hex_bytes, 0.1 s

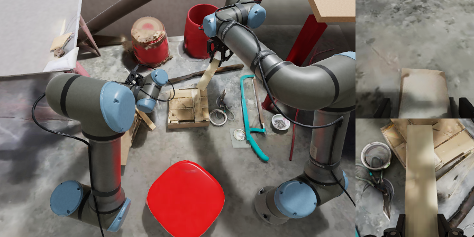R 176 808 721, -19 93 -32, -86 -1 51, 43. L -271 983 657, -62 74 24, 35 0 94, 85. Camera 999, -1 89 46, 100 1 0

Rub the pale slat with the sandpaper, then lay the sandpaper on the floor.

800800800800800800F688128017D0800800800080
